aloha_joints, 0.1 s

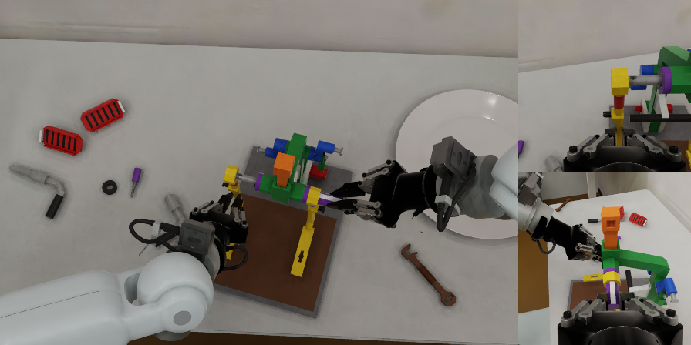R joints 10 25 -54 103 51 -27 -42, 469 -83 238, 14 69 -71, 98 -21 -1, 18. L joints 22 -47 46 -112 -79 16 -59, 505 70 137, 77 -16 -62, -20 -98 1, 12. Camera 113 -1 1092, 42 3 -91, 8 -100 0
[0.381, -0.812, 0.803, -1.957, -1.381, 0.282, -1.021, 0.13, 0.166, 0.441, -0.942, 1.796, 0.884, -0.473, -0.739, 0.20]

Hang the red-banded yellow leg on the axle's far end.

[0.380, -0.816, 0.807, -1.957, -1.376, 0.285, -1.018, 0.00, 0.166, 0.441, -0.942, 1.796, 0.884, -0.473, -0.739, 0.00]
